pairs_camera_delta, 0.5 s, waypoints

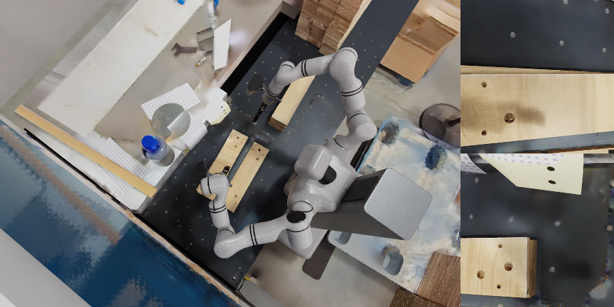R 134 -190 1255, -23 37 90, 42 -79 44, 62. L -27 102 1179, 10 -1 100, 47 -88 -5, 62. Camera 1306, 0 -24 -97

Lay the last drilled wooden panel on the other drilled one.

R: position x=-71 y=+68 z=+15 rotation rx=-1.1 ry=+1.8 rz=-1.0 | L: position x=-67 y=+72 z=+15 rotation rx=-0.7 ry=-0.9 rz=-0.5
